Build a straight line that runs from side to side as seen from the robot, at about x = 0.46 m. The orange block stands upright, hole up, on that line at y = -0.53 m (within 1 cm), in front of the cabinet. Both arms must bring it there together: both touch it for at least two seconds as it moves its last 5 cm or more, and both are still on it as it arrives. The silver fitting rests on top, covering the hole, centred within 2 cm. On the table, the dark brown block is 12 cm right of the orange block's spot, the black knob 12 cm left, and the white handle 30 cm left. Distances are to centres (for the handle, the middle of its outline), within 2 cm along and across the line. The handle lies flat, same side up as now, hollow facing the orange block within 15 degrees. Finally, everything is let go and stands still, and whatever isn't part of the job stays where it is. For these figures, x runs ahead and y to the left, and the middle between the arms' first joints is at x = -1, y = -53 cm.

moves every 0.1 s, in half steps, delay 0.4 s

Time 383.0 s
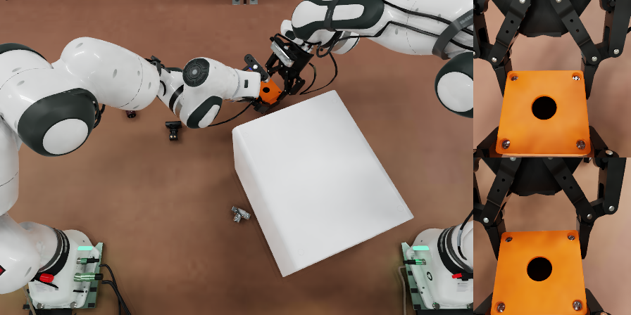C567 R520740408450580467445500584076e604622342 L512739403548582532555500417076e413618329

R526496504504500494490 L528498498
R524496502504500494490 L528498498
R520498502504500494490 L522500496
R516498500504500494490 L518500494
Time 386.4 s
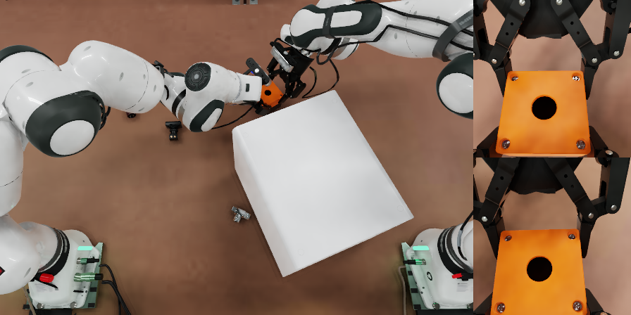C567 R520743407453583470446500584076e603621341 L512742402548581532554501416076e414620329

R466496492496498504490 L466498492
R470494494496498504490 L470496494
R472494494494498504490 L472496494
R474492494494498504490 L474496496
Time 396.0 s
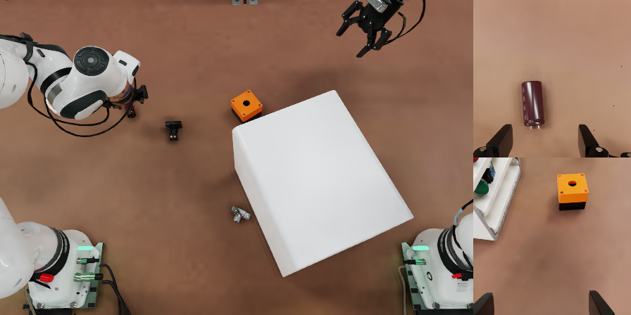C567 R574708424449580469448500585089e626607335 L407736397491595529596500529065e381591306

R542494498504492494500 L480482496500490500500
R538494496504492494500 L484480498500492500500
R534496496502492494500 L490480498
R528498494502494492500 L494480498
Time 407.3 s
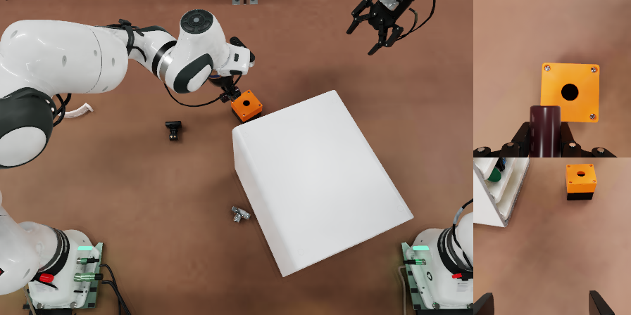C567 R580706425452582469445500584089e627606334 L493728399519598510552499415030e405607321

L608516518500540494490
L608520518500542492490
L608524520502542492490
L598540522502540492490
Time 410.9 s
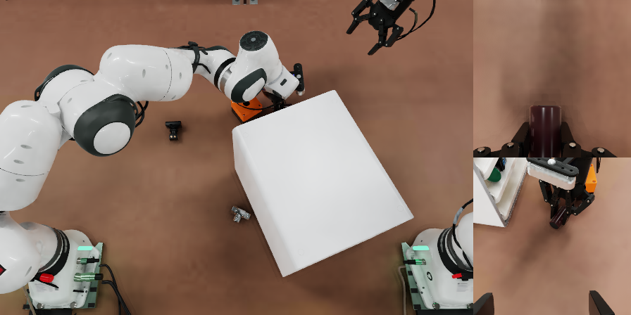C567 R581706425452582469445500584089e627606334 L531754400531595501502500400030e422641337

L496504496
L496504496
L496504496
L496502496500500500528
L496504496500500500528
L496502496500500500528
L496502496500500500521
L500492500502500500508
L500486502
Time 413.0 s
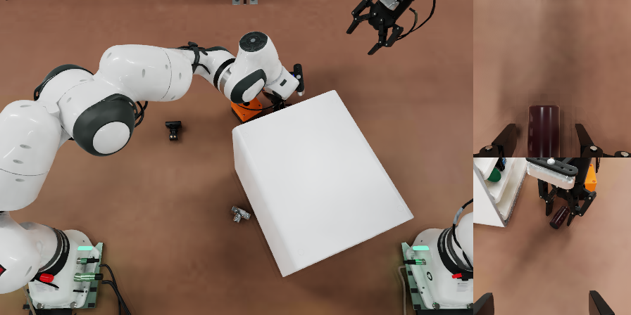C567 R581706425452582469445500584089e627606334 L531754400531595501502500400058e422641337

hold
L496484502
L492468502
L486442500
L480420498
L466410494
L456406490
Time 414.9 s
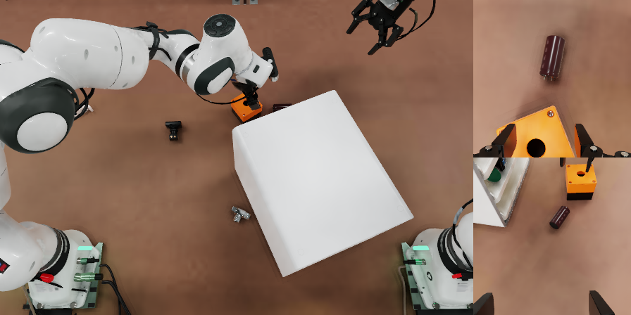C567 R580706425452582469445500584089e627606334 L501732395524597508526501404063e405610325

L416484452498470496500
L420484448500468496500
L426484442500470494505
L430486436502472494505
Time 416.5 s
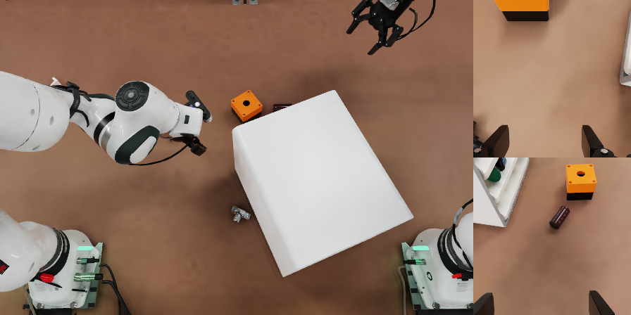C567 R580706425452582469445500584089e627606334 L462732358525595517556500417075e386590296

L530488412506510490500
L536490414506510490500
L542490416506510490505
L548492416506510488505
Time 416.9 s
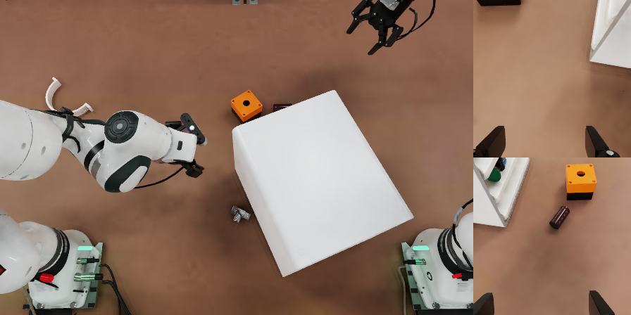C567 R580706425452582469445500584089e627606334 L461734344529594518554500416077e384589290

L552492418506510490506
L554494424506510490500
L556496434506510492500
L556500444506510492500
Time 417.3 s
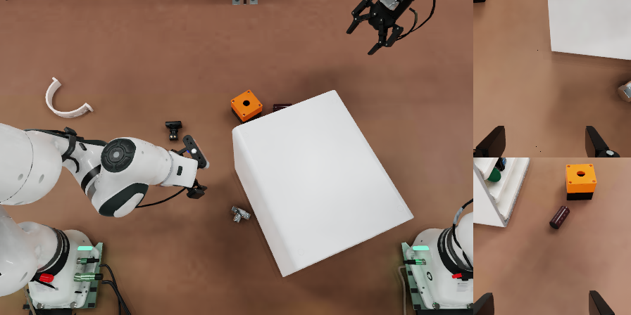C567 R580706425452582469445500584089e627606334 L466734330533593518548500412082e385588285

L556504454504510494500
L562508456502510496500
L562512458500508496500
L558514466498508498500
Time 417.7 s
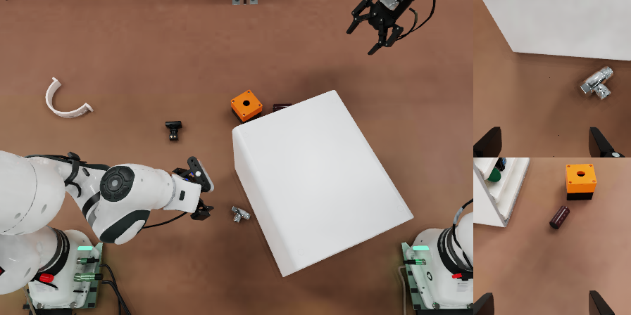C567 R580706425452582469445500584089e627606334 L470733318538590520545501411083e387589282

L550514474
L544514482
L540510488
L538510486500504498500
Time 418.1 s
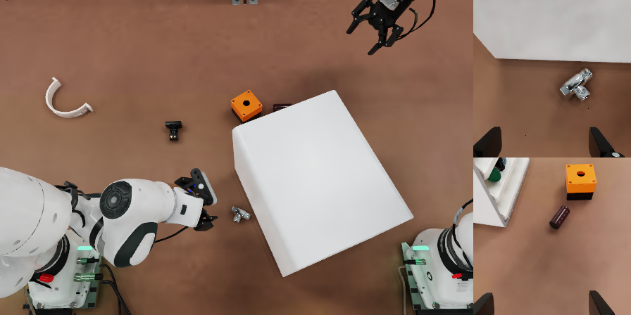C567 R580706425452582469445500584089e627606334 L474733312540590519541500409083e390590281

L538510484
L536510484502504498500
L536510482
L534510484
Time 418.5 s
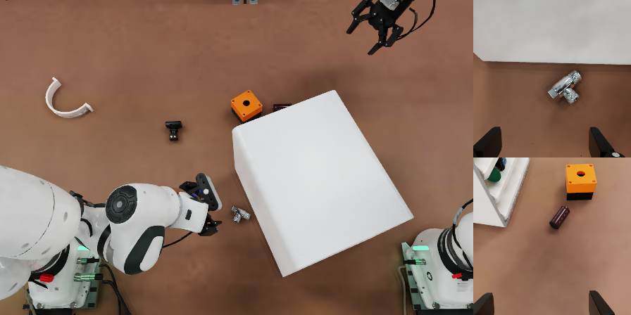C567 R580706425452582469445500584089e627606334 L476733310540590518541500409083e392590282

L530510486
L530508490
L528508490
L524508492
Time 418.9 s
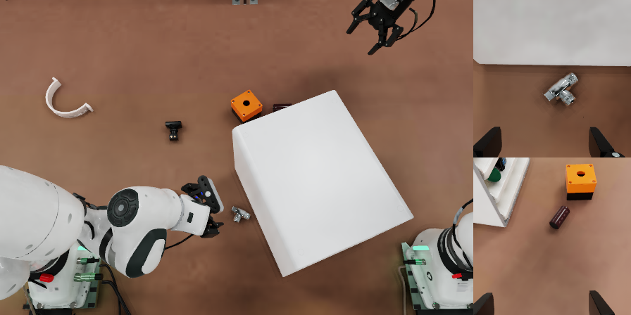C567 R580706425452582469445500584089e627606334 L477734309541589519540501408083e394591283

L516508494
L508506498
hold
hold
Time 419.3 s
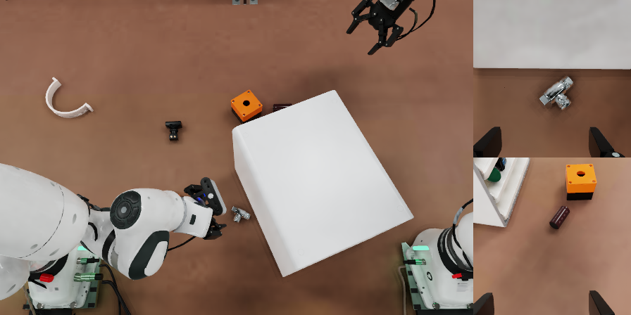C567 R580706425452582469445500584089e627606334 L480734308542589518539501408083e396591284

L496496502
L496494502
L496494502
L496494502
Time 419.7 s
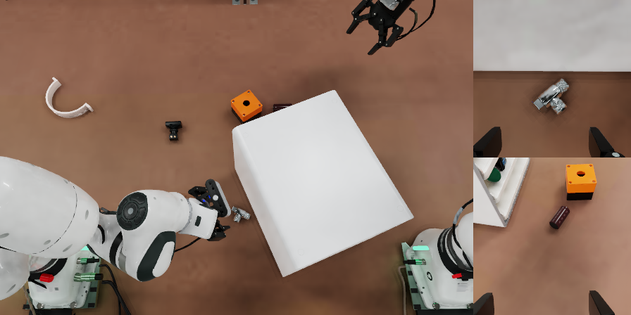C567 R580706425452582469445500584089e627606334 L481735308541589518539500408083e398592285

L496494502
L496494502
L496494502
L496494502
L496494502
L496496500
L494496500
L494498500
L494500500
L494500498
L496502498
hold
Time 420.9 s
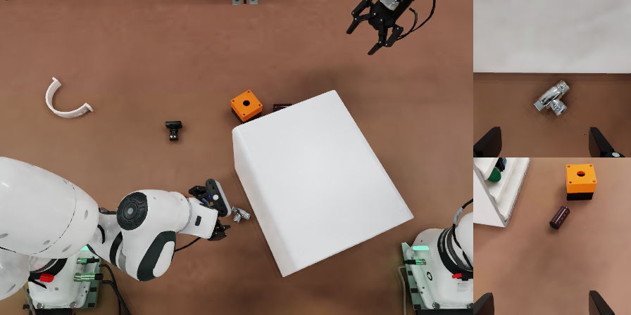C567 R580706425452582469445500584089e627606334 L481735308542589518539501408083e398592285

L502502496
L502500496
L502500496
L508504492500488498500
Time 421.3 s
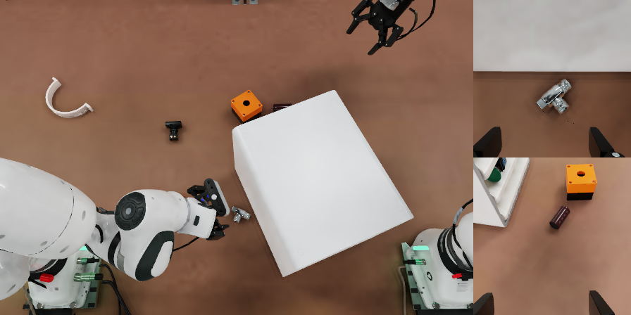C567 R580706425452582469445500584089e627606334 L481735308541589519539501408083e397592285

L512508488500476498500
L518514484504464498488
L528520480506460498488
L532536486508456500479
L532550492508452500490
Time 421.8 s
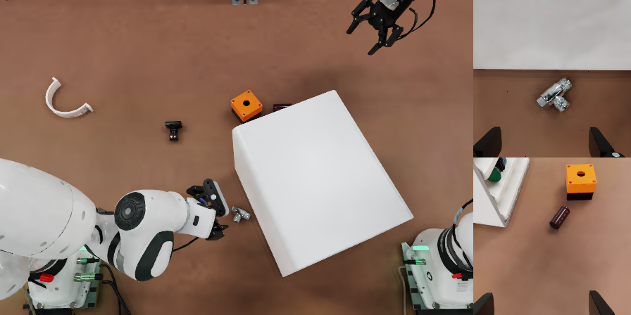C567 R580706425452582469445500584089e627606334 L480735308541589520543500410083e398592284

L528558500508448500483e622568464
L526560502510446498491
L522554502514446496483
L524544504516446494490
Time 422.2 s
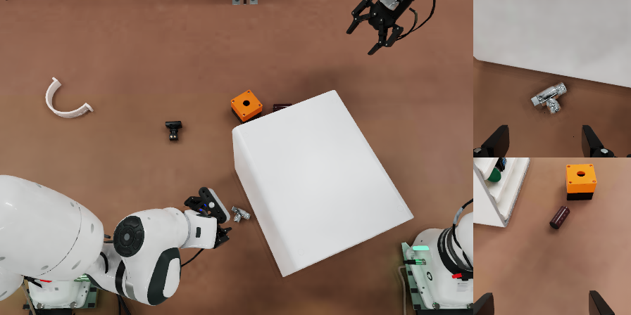C567 R580706425452582469445500584089e627606334 L482732303540587529560499420063e404595281

L526548510518456496489
L530554522518466496500e578582416
L530562538516478500500
L524564550516484502500
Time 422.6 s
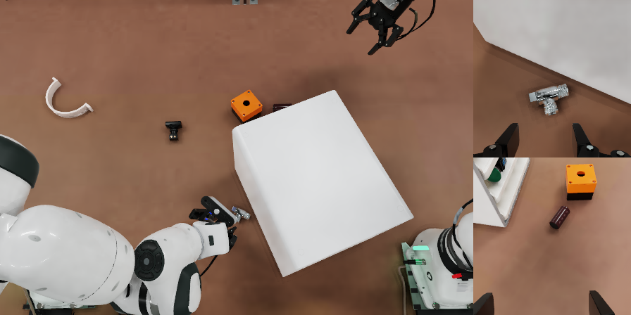C567 R580706425452582469445500584089e627606334 L484738301534586538578497437046e413601273

L516556548514490504500e552564454
L516550544512494504500e542556454
L516542536510496504500
L512536530510496502500
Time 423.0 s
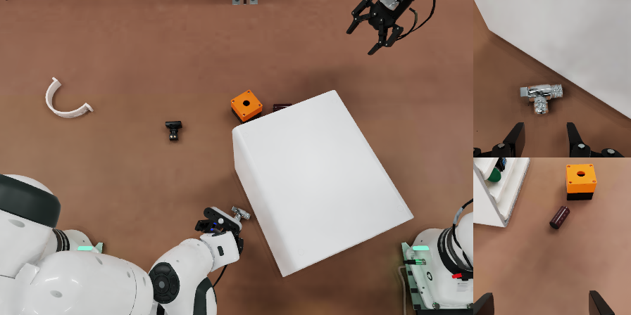C567 R580706425452582469445500584089e627606334 L488743300532584544585496447043e419607263

L510530526510496502500e526544458
L508530530512496502500e524544456
L508530532512496504500
L508530530512498504500
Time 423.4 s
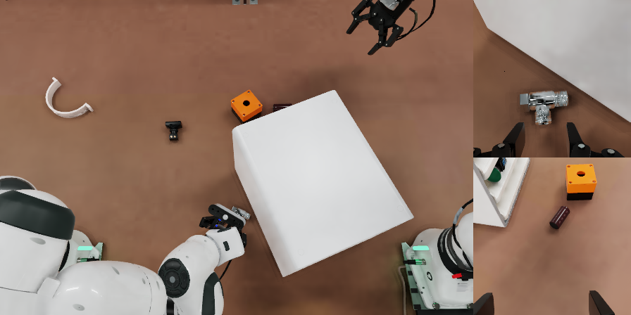C567 R580706425452582469445500584089e627606334 L490747303531584545585497448043e422611259

L508530530512498504500e526548460
L508528534512498504500e524546458
L508522532512498504500
L508518528514500504500
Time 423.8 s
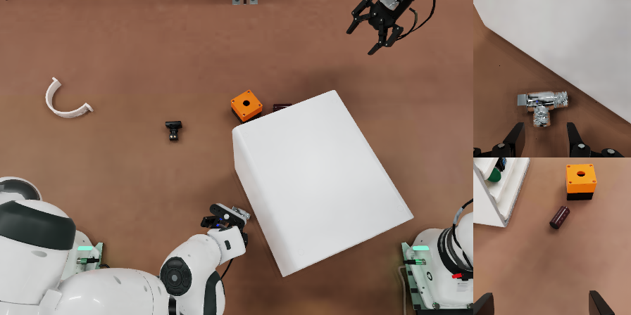C567 R580706425452582469445500584089e627606334 L490749304531584545585497448043e423613257

L508516526514500504500
L508514528514502504500
L506514528514502504500
L506514528512500504500
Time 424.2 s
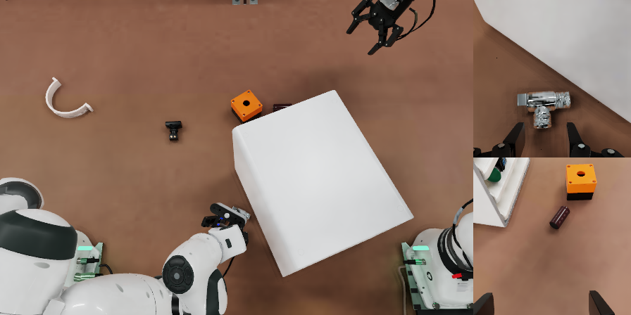C567 R580706425452582469445500584089e627606334 L490751304530584545586496450043e423614254

L504516526512500504500
L502516520510500504500
L498510516508500504460
L496504508506500502460
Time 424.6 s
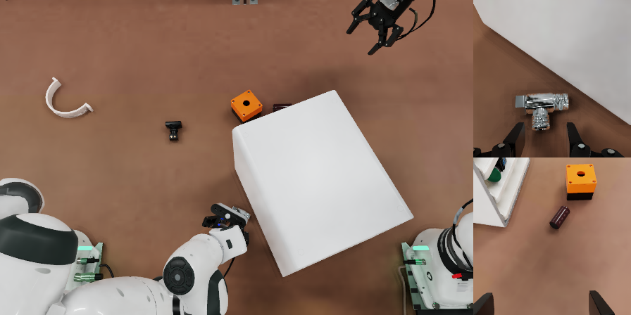C567 R580706425452582469445500584089e627606334 L491751305531583546586496449043e424616253

L496496502502500502460
L496492498500500500475
L498492498498500500481
L498492498498500500481
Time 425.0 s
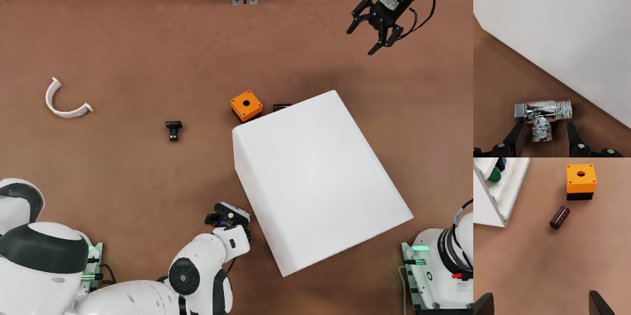C567 R580706425452582469445500584089e627606334 L492754308529582550586500449026e426619251

L498492498498500500481
L498494496
L498494496
L498494496
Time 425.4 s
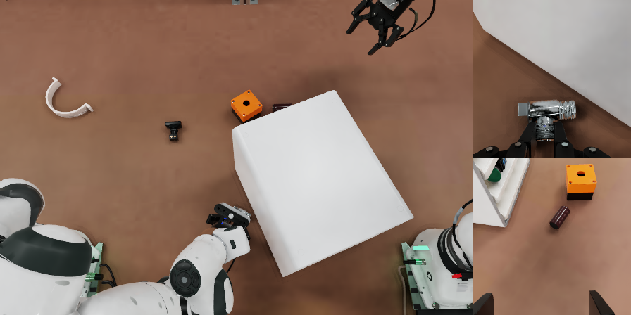C567 R580706425452582469445500584089e627606334 L491754308529581550586501449020e426620251

L498494498
L498496498
L496496500
L496500500
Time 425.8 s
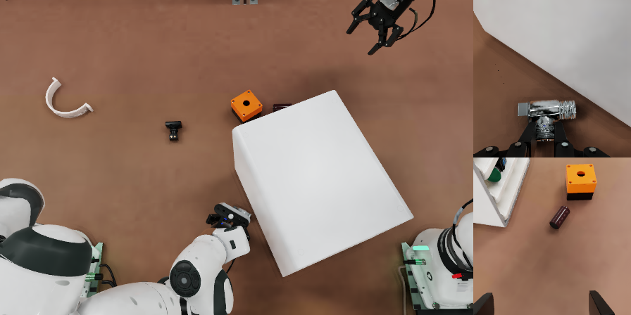C567 R580706425452582469445500584089e627606334 L491753308529581550586501449020e426619251

L494502498
L494504498
L494504498
L494502500
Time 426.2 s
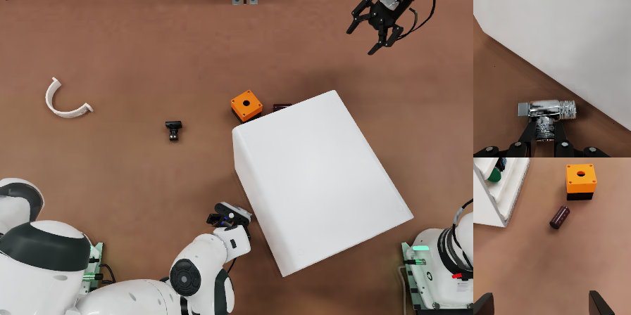C567 R580706425452582469445500584089e627606334 L492752308529582550586500449020e426619252

L496502502
hold
hold
hold
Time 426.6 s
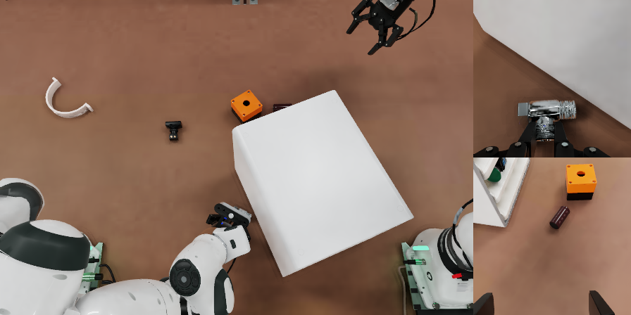C567 R580706425452582469445500584089e627606334 L491753308529582550586501449020e426619252

hold
L492484494
L482470490
L464448490
L448430490
L438428508496506502490
L432432526492512504490e416418526
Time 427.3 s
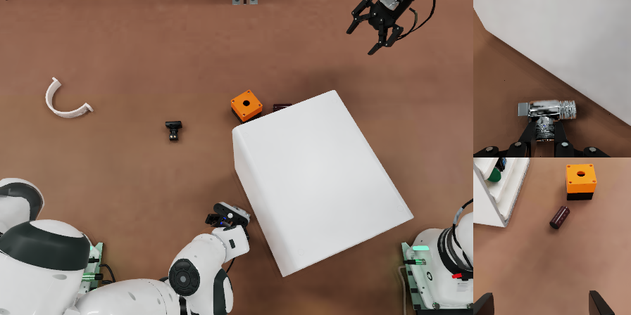C567 R580706425452582469445500584089e627606334 L491752308528582550586501449020e425617252

L432442550492514504490e416422532
L434452560490516504490
L438462562490518504490
L440468562488518504490
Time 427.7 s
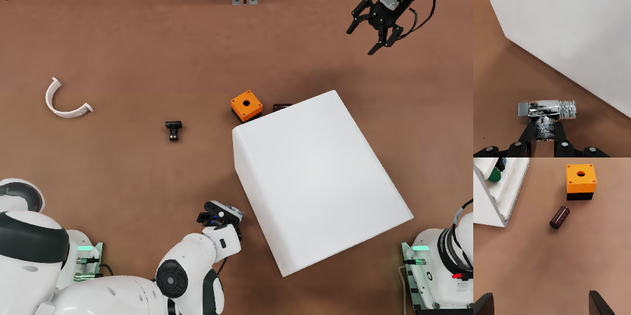C567 R580706425452582469445500584089e627606334 L482742310528582550586502448020e417609255

L446470562486516502490
L450470562486516502490
L460470564486516500490
L470468568488516498490
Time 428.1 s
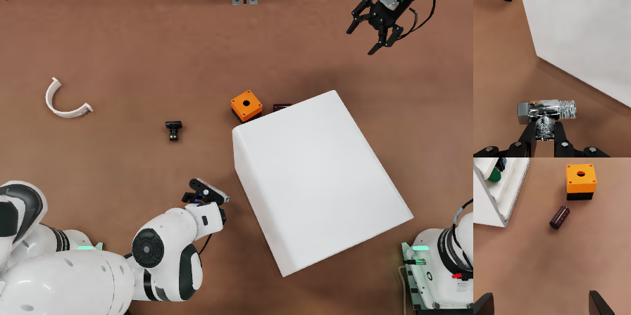C567 R580706425452582469445500584089e627606334 L473737322529584545581504441020e408600262

L482470576490516494490
L490470582492516492490
L498472586494514492490
L500472588496514492490
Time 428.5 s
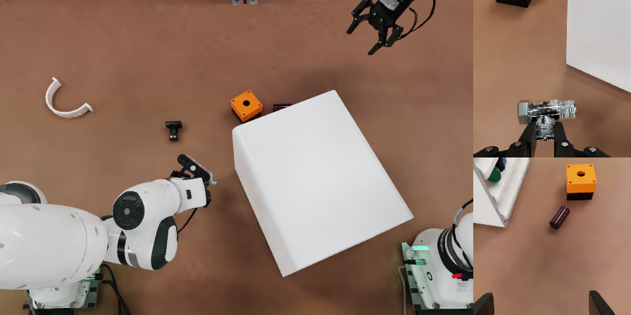C567 R580706425452582469445500584089e627606334 L466734332529587540576505435020e400594272

L510474588498514492490
L516476590498514492490
L522480594500514492490
L526482600500514492490
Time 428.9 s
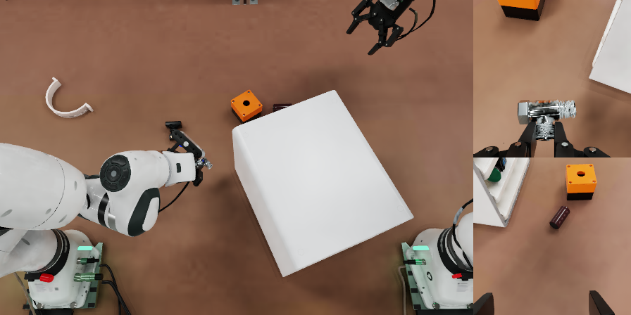C567 R580706425452582469445500584089e627606334 L463731346533587536570503428020e393591285

L536486606502516494490e516518578
L546488620502518494490e528528592
L556496632504518496490e538538610
L560510640504518500490e542548630
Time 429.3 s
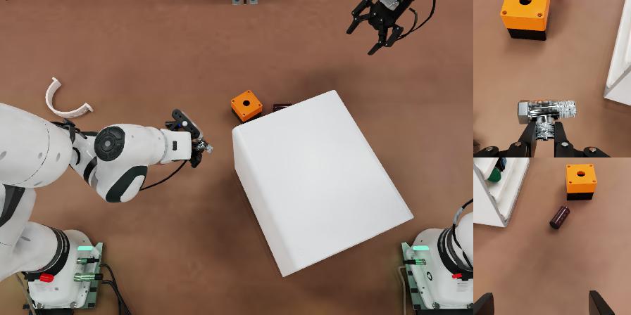C567 R580706425452582469445500584089e627606334 L464729356539586533564501423020e388590293

L566528644502518502490e542560652
L578540642500518502490e528572674
L572542618498514502490e512568664
L586538616496514498490e486576678
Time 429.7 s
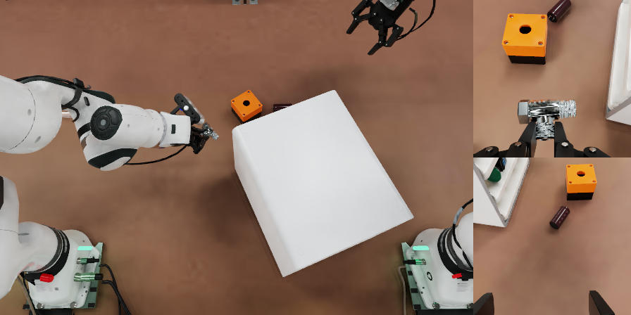C567 R580706425452582469445500584089e627606334 L470722367546583532557500418020e387591300

L600528616496514492490e460584684
L592516602496508490490e462574656
L598508600496506486490e464576642
L594510584494506486490
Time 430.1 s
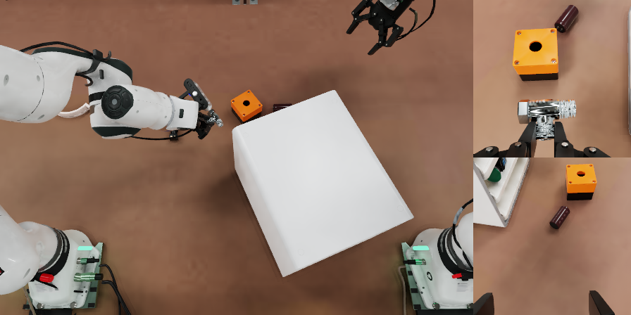C567 R580706425452582469445500584089e627606334 L473726375544585530551504414020e387594310

L584516562496508488490
L568520540494506490490
L560518532494504492490
L554516530496504494490
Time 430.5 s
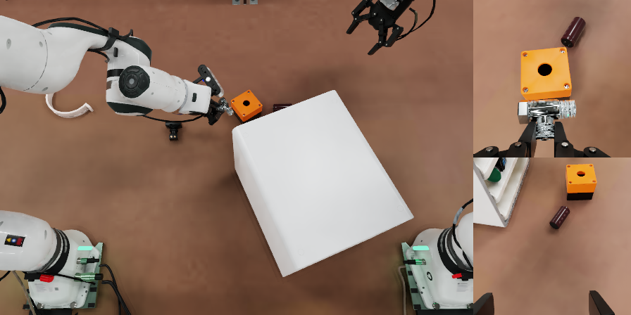C567 R580706425452582469445500584089e627606334 L481726388546584529548504412020e383600325

L550512532496504494490
L546512532496502494490
L542512530494500492490
L536514524494500492490
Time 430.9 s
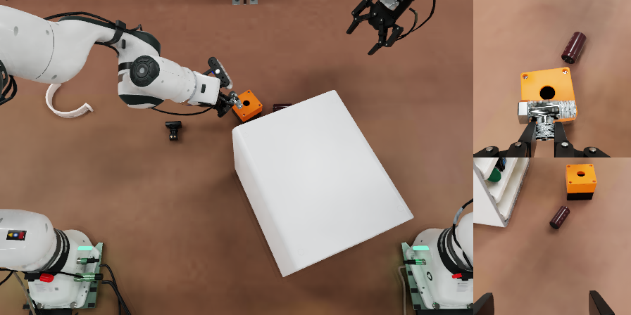C567 R580706425452582469445500584089e627606334 L487727392549583527544503410020e382605332

L536514522494500494490
L536514522494500494490
L538512524494500494490
L534512522494498494490
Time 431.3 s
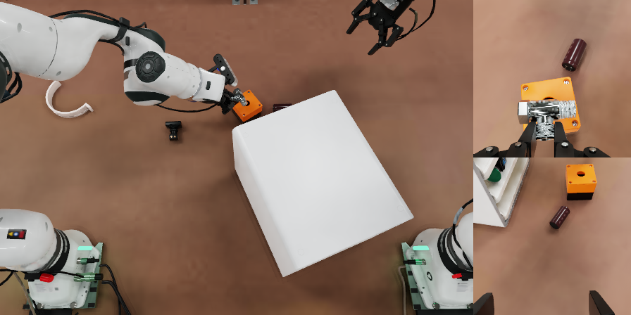C567 R581706425452582469445500584089e627606334 L490727394550583527542504410020e382608335

L530512518494498494490
L526512516492498494490
L526512514492498494490
L524512512494498494490
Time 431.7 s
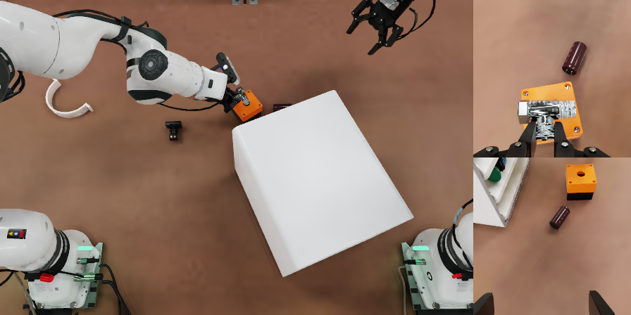C567 R581706425452582469445500584089e627606334 L492727395550583526541504409020e382609337

L524512514494498494490
L520512510494498494490
L516514504494498496490
L510512500
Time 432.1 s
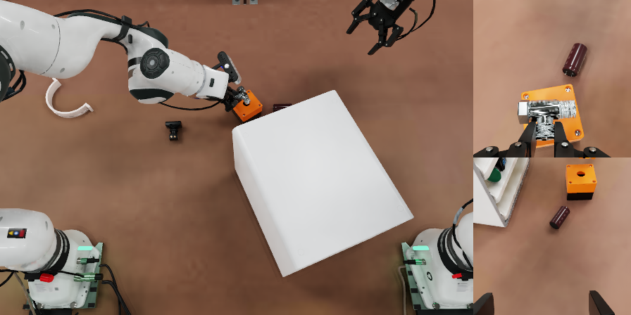C567 R581706425452582469445500584089e627606334 L493727396550582526541503409020e381610338

L504508498
hold
L496496498
L494494498
